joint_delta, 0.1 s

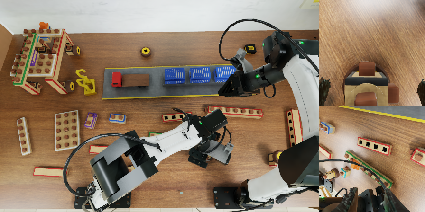R joints -5 103 95 -84 -37 -17, 329 -172 211, 1 60 -80, 20 -79 -58, 26. L joints -59 115 75 -37 26 57, 150 -139 42, -28 -40 -87, -87 49 5, 88. Camera 60 36 785, 36 1 -93, 0 -100 -1

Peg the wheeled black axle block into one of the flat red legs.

R503505488492507520539 L510475511480505510501
